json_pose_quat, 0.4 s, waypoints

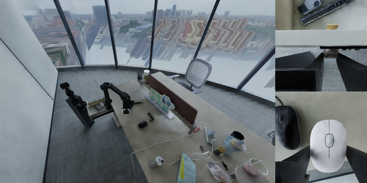R -20 -565 76, 0 5 -100, -89 -46 -2, 54. L -34 102 -142, 31 -24 -92, -66 -75 -3, 18. Camera -640 -915 991, 72 23 -66, 31 -95 0
{"right": {"position": [-0.020, -0.565, 0.076], "rotation": [0.023, -0.854, 0.520, 0.014], "gripper": 0.054}, "left": {"position": [-0.034, 0.102, -0.142], "rotation": [0.059, 0.914, -0.351, 0.194], "gripper": 0.018}}

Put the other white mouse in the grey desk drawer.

{"right": {"position": [0.048, -0.539, 0.099], "rotation": [0.018, -0.905, 0.424, 0.016], "gripper": 0.043}, "left": {"rotation": [0.059, 0.914, -0.350, 0.195], "gripper": 0.013}}
